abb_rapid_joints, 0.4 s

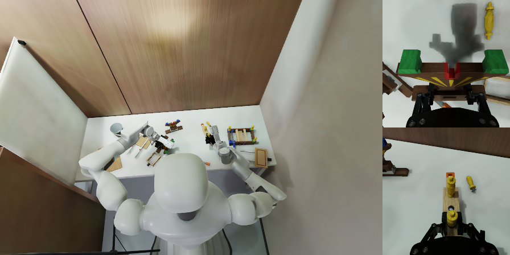R joints 19 49 -37 -113 63 32 -30, 524 -168 92, 83 25 -50, 28 -96 -1, 15. L joints -99 39 114 -84 -22 1 -60, 486 141 92, 8 -28 -96, -81 54 -23, 48. Camera -136 -29 1298, 52 -2 -85, -7 -100 -3
T_ROB_R: MoveAbsJ [18.5,48.7,-37.1,-113.3,63.4,32.4,-29.9], vmax, fine, tool0;
T_ROB_R: g_MoveTo 14.7;
T_ROB_L: MoveAbsJ [-98.9,39.1,113.9,-83.8,-21.9,1.4,-60.4], vmax, fine, tool0;
T_ROB_L: g_MoveTo 48.0;

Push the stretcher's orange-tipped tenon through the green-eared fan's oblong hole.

T_ROB_R: MoveAbsJ [23.1,50.8,-40.6,-113.0,60.6,34.2,-16.9], vmax, fine, tool0;
T_ROB_R: g_MoveTo 0.0;
T_ROB_L: MoveAbsJ [-97.8,44.5,113.9,-80.6,-31.4,-4.4,-61.4], vmax, fine, tool0;
T_ROB_L: g_MoveTo 4.1;
